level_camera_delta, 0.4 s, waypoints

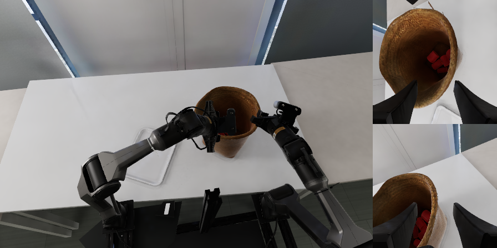R 275 681 452, -4 51 86, 95 29 -12, 56. L 91 677 401, 42 81 42, 0 46 -89, 55. Camera 972, -2 85 53, 100 2 0

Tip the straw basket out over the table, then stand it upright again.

R492499505496502503499 L528511490502512508499
